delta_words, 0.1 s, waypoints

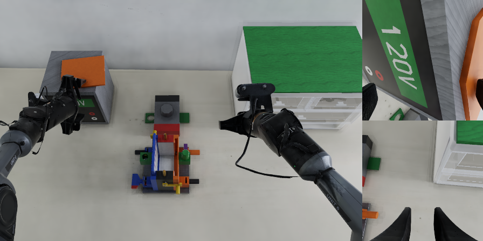R 169 643 379, -5 82 57, 100 2 7, 22. L -293 700 485, 16 63 76, 15 -77 62, 99. Camera 865, 0 86 51, 100 0 0

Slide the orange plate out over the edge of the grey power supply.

R right 0 tipaway 0 open 1 L right 16 down 3 near 6 tipnear 1 cw 2 close 1
